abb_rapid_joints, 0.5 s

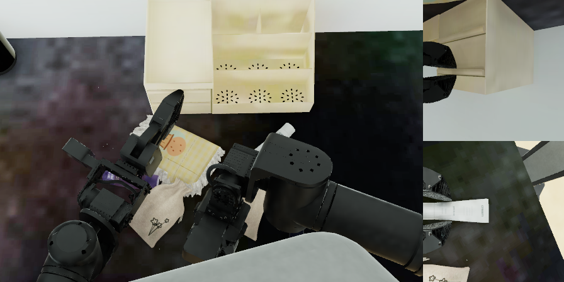R joints -37 -27 72 -98 27 -1 85, 230 13 18, -37 19 -91, 45 89 0, 33. L joints 3 13 -15 -86 97 15 -16, 517 64 117, 87 -49 0, 0 0 100, 9. Camera 147 8 883, 34 -1 -94, -2 -100 0
T_ROB_R: MoveAbsJ [-37.3,-26.9,72.4,-98.0,26.5,-0.6,84.7], vmax, fine, tool0;
T_ROB_R: g_MoveTo 33.2;
T_ROB_L: MoveAbsJ [3.1,12.7,-14.5,-85.6,96.7,15.4,-15.8], vmax, fine, tool0;
T_ROB_L: g_MoveTo 8.7;

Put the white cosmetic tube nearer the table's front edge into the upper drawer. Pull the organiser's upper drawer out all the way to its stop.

T_ROB_R: MoveAbsJ [-38.2,-28.2,70.5,-103.7,25.1,2.7,88.6], vmax, fine, tool0;
T_ROB_R: g_MoveTo 12.3;
T_ROB_L: MoveAbsJ [13.1,15.4,-15.9,-94.8,96.5,11.7,-17.0], vmax, fine, tool0;
T_ROB_L: g_MoveTo 0.0;
